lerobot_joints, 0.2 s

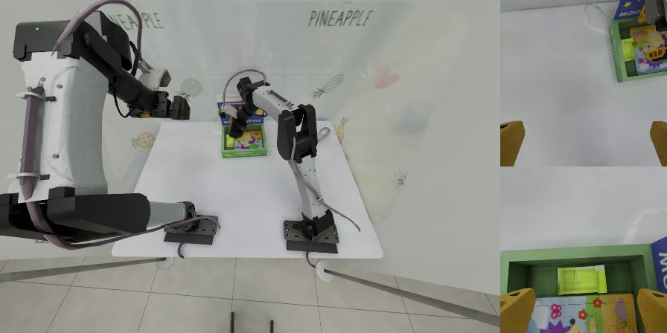R joints 29 139 128 -60 -34 -60, 425 117 106, -5 62 -78, 100 8 0, 77. L joints 12 76 97 -84 7 12, 273 266 315, 47 -2 -88, -3 -100 1, 94. Camera -72 -8 624, 49 3 -87, 6 -100 -1
{"right_j1.pos": 29.4, "right_j2.pos": 139.4, "right_j3.pos": 127.9, "right_j4.pos": -60.1, "right_j5.pos": -33.9, "right_j6.pos": -59.5, "right_grip.pos": 82, "left_j1.pos": 11.9, "left_j2.pos": 76.2, "left_j3.pos": 97.3, "left_j4.pos": -83.8, "left_j5.pos": 7.3, "left_j6.pos": 11.7, "left_grip.pos": 100}

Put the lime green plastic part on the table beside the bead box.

{"right_j1.pos": 29.9, "right_j2.pos": 140.5, "right_j3.pos": 128.0, "right_j4.pos": -59.9, "right_j5.pos": -35.5, "right_j6.pos": -60.1, "right_grip.pos": 82, "left_j1.pos": 11.9, "left_j2.pos": 76.2, "left_j3.pos": 97.3, "left_j4.pos": -83.8, "left_j5.pos": 7.3, "left_j6.pos": 11.7, "left_grip.pos": 100}
